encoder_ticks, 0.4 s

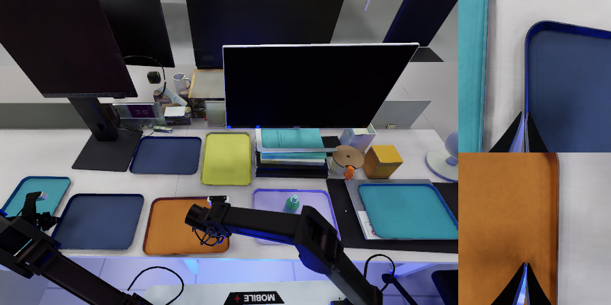R joints 63 131 103 -53 19 63, 256 95 15, 32 -2 -95, -2 -100 1, 0. L joints 63 144 127 -72 37 63, 310 692 25, 48 -27 -84, -5 -96 28, 3. Camera -46 55 826, 62 0 -78, -3 -100 -2
2768,3535,3217,1447,2267,2769,0,2770,3689,3487,1230,2465,2760,3

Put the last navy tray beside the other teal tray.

2766,3547,3218,1452,2256,2762,0,2770,3691,3479,1239,2464,2765,19
